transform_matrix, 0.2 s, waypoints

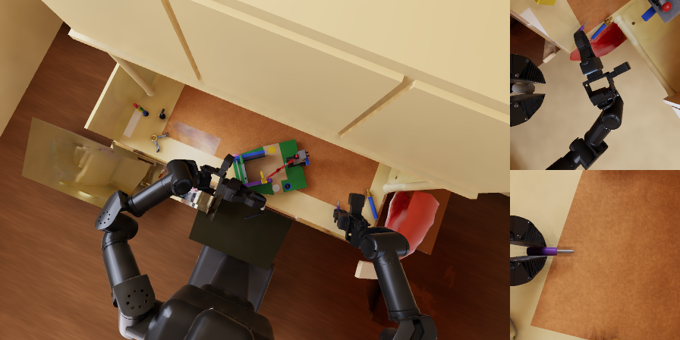R 498 -315 29, 23 8 -97, 31 -95 -1, 10. L 413 15 189, -2 -100 1, -59 2 81, 12. Camera 413 46 1126, 11 4 -99, 38 -93 0
right matrix: 0.923 0.307 0.231 0.498 0.295 -0.952 0.084 -0.315 0.246 -0.009 -0.969 0.029; gripper: 0.010
left matrix: 0.810 -0.585 -0.024 0.413 -0.015 0.020 -1.000 0.015 0.586 0.811 0.007 0.189; gripper: 0.012

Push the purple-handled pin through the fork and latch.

right matrix: 0.921 0.308 0.237 0.500 0.296 -0.951 0.088 -0.312 0.253 -0.011 -0.967 0.046; gripper: 0.000
left gripper: 0.000
